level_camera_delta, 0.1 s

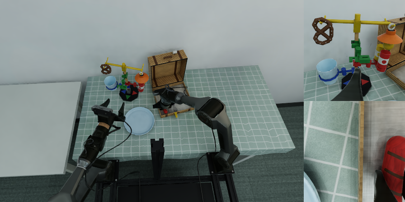R 50 957 503, -5 97 24, 97 -1 25, 21. L -190 724 402, 25 16 95, 96 5 -26, 69. Camera 981, -2 87 50, 100 2 0

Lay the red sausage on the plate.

R490463497500496501479 L500500500500500500501
